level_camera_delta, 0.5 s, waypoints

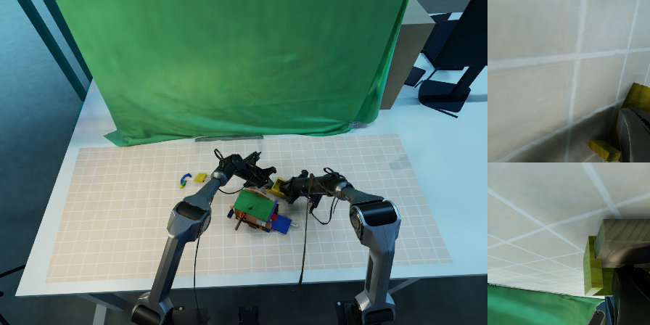R 132 995 555, -62 70 36, -50 1 -87, 6. L 86 1007 576, 66 75 5, 74 -66 13, 0. Camera 1027, -2 83 56, 100 2 0

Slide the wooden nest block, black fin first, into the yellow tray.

R485501505500498500494 L503500497499502500500
